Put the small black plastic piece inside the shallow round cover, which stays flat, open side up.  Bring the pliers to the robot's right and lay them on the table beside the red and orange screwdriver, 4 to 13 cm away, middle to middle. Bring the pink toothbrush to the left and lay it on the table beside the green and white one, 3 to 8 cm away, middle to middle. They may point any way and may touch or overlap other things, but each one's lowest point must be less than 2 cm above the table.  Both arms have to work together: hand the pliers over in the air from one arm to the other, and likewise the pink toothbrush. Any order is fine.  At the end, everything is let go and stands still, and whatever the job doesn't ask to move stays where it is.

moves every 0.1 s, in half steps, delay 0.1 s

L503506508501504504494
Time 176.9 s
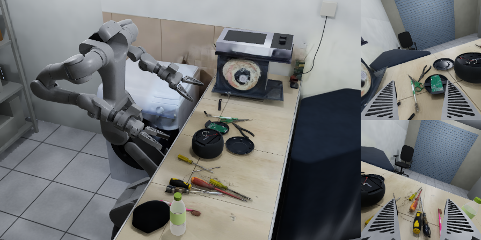C534 R486754582589534470481468407119e341720659 L526761703586540468455527415119e395704791

L503512516503508509494
L506530536507518519479
L509540550509526526483
L513548561511528530474
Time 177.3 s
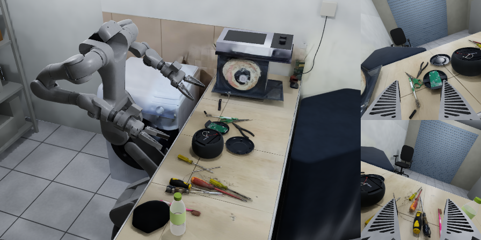C534 R486754582589534470481468407119e341720659 L528765709576551459442525423094e398700793

L515548560511530532482e559496528
L518550562511530532473e587494535
L521550560511530532483
L520554550513530529478
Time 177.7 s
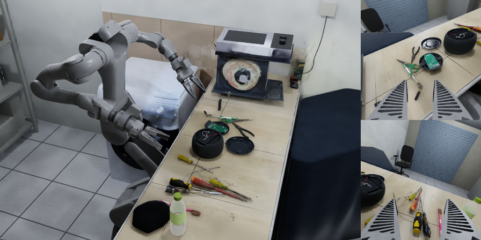C534 R486754582589534470481468407119e341720659 L530775721552569450422514439055e411696798

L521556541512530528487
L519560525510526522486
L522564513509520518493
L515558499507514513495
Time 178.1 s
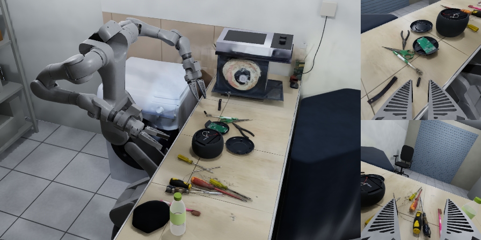C534 R486754582589534470481468407119e341720659 L532789727529580447411502454034e431691802

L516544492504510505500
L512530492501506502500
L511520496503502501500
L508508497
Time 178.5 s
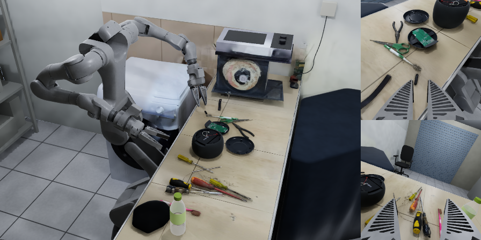C534 R486754582589534470481468407119e341720659 L534796725524582448409500459034e441691801

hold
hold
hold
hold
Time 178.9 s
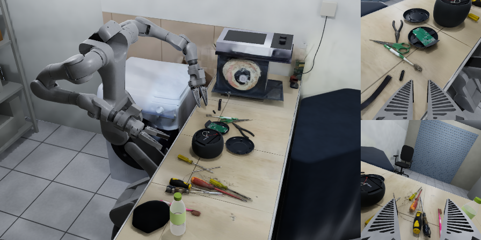C534 R486754582589534470481468407119e341720659 L534796725524582448409500459034e443690801

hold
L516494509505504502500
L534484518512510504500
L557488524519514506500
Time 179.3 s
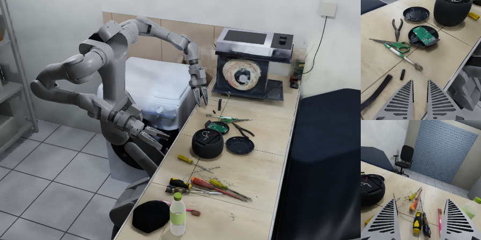C534 R486754582589534470481468407119e341720659 L537795727520584450408499461034e449688799

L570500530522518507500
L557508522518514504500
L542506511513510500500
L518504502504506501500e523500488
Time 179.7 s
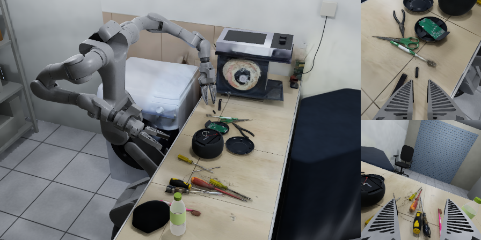C534 R486754582589534470481468407119e341720659 L547797732513591460405500469034e463682794

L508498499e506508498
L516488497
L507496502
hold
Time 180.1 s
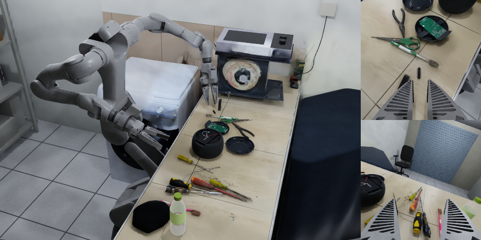C534 R486754582589534470481468407119e341720659 L548796731512590459405499470034e465682793

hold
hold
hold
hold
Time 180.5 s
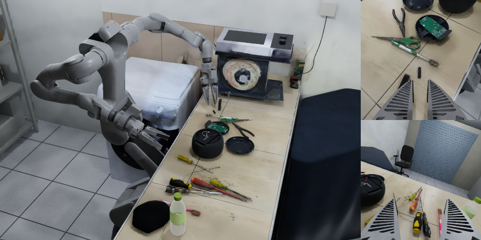C534 R486754582589534470481468407119e341720659 L548796732512591459405500470034e465682793

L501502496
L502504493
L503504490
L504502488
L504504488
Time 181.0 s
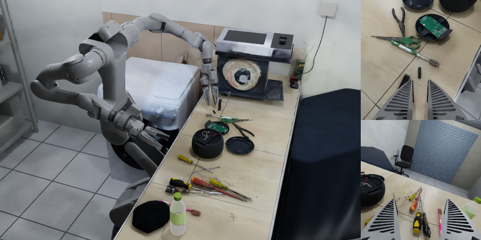C534 R486754582589534470481468407119e341720659 L548798731512591460404500470034e466683792

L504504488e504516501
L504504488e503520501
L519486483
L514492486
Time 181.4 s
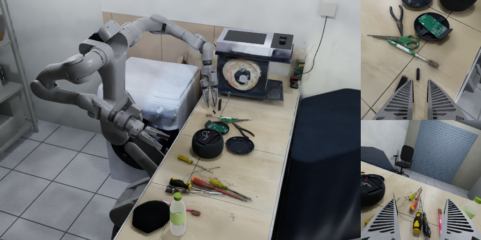C534 R486754582589534470481468407119e341720659 L549799729512591459404500470034e467684792

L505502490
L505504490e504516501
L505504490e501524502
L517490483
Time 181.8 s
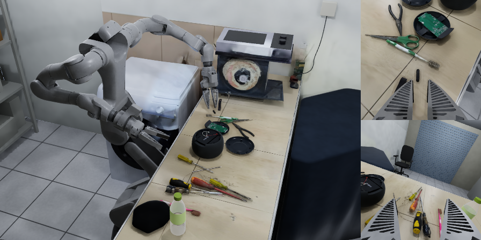C534 R486754582589534470481468407119e341720659 L549801728511591460404499470034e468685791

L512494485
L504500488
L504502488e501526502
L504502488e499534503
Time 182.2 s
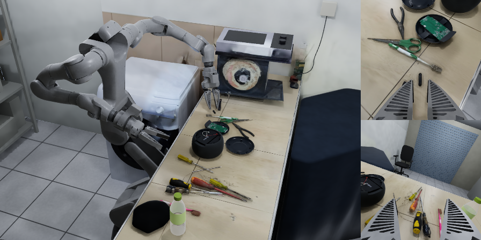C534 R486754582589534470481468407119e341720659 L549802727511591460404499471034e469687791

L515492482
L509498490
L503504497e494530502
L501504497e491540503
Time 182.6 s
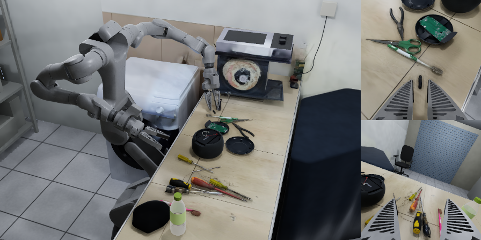C534 R486754582589534470481468407119e341720659 L551802725512591460404500471034e469692791

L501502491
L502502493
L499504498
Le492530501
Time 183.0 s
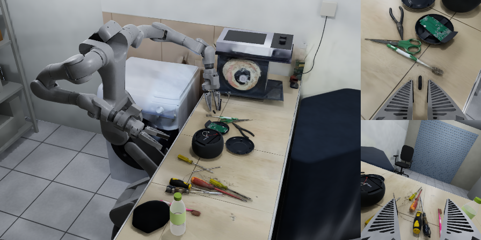C534 R486754582589534470481468407119e341720659 L551803724512590459404500471034e468697792

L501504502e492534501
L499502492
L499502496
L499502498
